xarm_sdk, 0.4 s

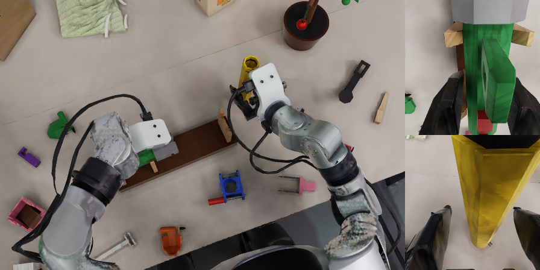R 383 -139 98, 85 14 -51, 16 -99 -1, 57. L 311 128 88, -2 0 -100, -100 -7 2, 30. Camera 66 65 940, 28 -10 -96, -33 -94 0
right.set_servo_cartesian([382.9, -139.4, 98.4, -178.9, -59.4, 8.1])
right.set_gripper_position(614)
left.set_servo_cartesian([311.4, 128.2, 88.1, 179.1, -0.2, -86.2])
left.set_gripper_position(322)

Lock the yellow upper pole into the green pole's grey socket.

right.set_servo_cartesian([386.3, -139.0, 97.4, -179.7, -59.9, 8.6])
right.set_gripper_position(600)
left.set_servo_cartesian([311.5, 128.2, 88.2, 179.1, -0.2, -86.2])
left.set_gripper_position(0)
